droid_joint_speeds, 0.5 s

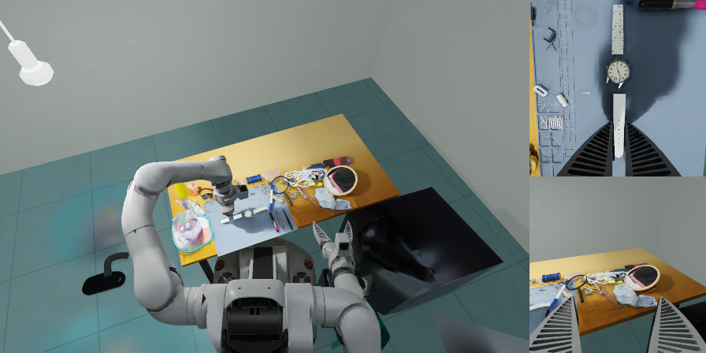R joints -155 -10 17 -167 23 -29 -8, 368 -269 193, 92 0 -39, 0 -100 -1, 119. L joints -22 26 130 -92 -82 56 -20, 484 146 27, -1 0 -100, -94 -35 1, 15. Camera -169 -34 1287, 57 2 -82, 0 -100 -2

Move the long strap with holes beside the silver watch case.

[0.00, 0.00, 0.00, 0.00, 0.00, 0.00, 0.00, 0.01, 0.04, -0.03, 0.00, 0.05, 0.00, -0.01, 0.01, 0.92]
